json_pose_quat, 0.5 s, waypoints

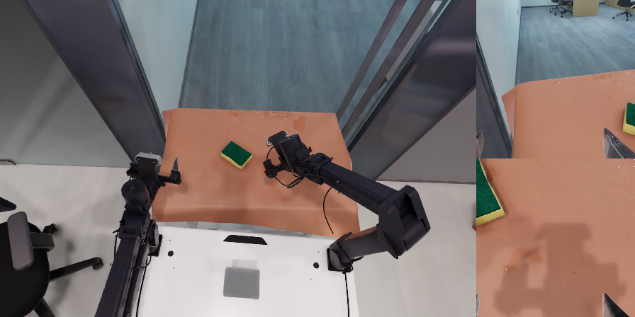R 313 -110 126, 56 19 -80, 50 -85 15, 84. L 248 285 182, 98 -11 -18, -11 -99 0, 84. Camera -164 26 975, 48 2 -88, 8 -100 2
{"right": {"position": [0.313, -0.110, 0.126], "rotation": [0.012, -0.910, -0.273, -0.313], "gripper": 0.084}, "left": {"position": [0.248, 0.285, 0.182], "rotation": [0.036, 0.767, -0.040, 0.640], "gripper": 0.084}}

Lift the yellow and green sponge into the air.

{"right": {"position": [0.354, 0.010, 0.093], "rotation": [-0.002, -0.894, -0.446, -0.040]}}
